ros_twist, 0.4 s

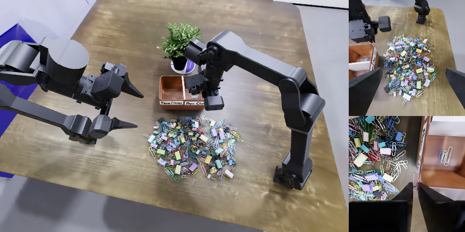R 218 -57 130, -1 -2 -100, 96 28 -2, 5. L 31 138 292, 10 -77 -64, -99 -11 -2, 86. Camera -152 -6 675, 43 10 -90, 20 -98 -1

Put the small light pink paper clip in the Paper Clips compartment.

right_twist: {linear: {x: 0.108, y: 0.078, z: -0.139}, angular: {x: 0.00, y: -0.02, z: -0.16}}
right_gripper: {position: 0.000}
left_twist: {linear: {x: 0.000, y: 0.000, z: 0.000}, angular: {x: 0.00, y: 0.00, z: 0.00}}
left_gripper: {position: 0.086}
